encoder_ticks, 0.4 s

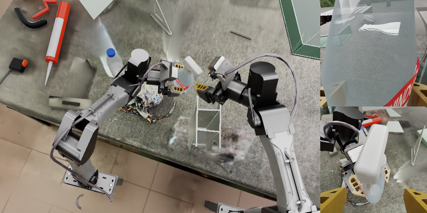R joints 25 98 106 -40 -35 -23, 381 -23 359, 38 82 -43, 92 -40 5, 60. L joints -16 106 71 16 62 20, 414 37 227, 19 -97 -16, -98 -18 -7, 59. Camera 52 34 1051, 29 7 -96, 24 -97 0
2333,3162,3255,1588,1651,1784,60,1863,3252,2856,2233,2749,2280,59

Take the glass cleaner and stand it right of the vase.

2378,3216,3253,1672,1695,1828,61,1864,3260,2867,2227,2742,2287,19
